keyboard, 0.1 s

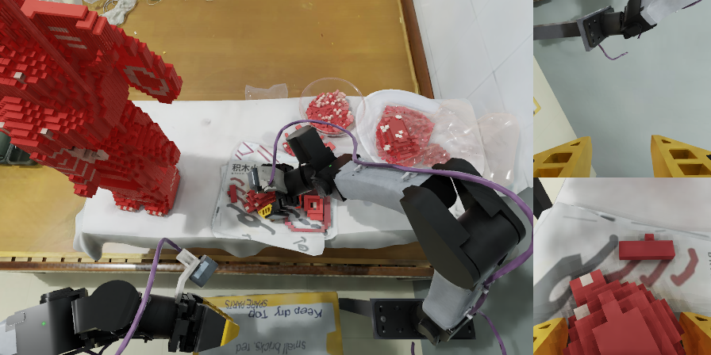R -12 726 204, -78 61 -14, -17 1 99, 66. L -57 550 -56, 93 32 -15, 30 -94 -14, 35. Camera 747, 0 94 33, 100 0 0

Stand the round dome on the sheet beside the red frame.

R> x35
